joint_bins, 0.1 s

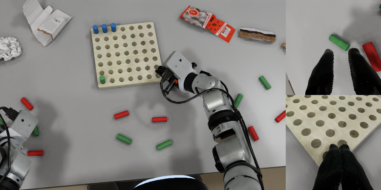R joints -33 -16 13 50 4 8 40, 408 -62 23, 59 64 -49, 74 -67 1, 0. L joints -11 73 -37 -8 -24 51 2, 280 353 44, 60 32 -73, -48 -59 -65, 18. Camera 7 31 963, 34 -4 -94, -11 -99 0

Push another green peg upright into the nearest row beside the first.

127 128 128 129 128 128 129 0 139 113 161 133 101 134 144 55
